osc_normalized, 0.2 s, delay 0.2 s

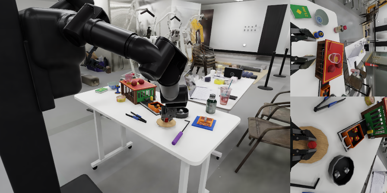R 425 -301 39, 44 44 -78, 70 -71 -1, 23. L 396 286 251, 81 -16 -57, -19 -98 0, 42. Camera -326 -869 542, 66 66 -36, 70 -71 0

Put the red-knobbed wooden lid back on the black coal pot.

[-0.004, -0.002, 0.018, 0.000, 0.000, 0.000, 0.99, 0.000, 0.000, 0.000, 0.000, 0.000, 0.000, 0.22]
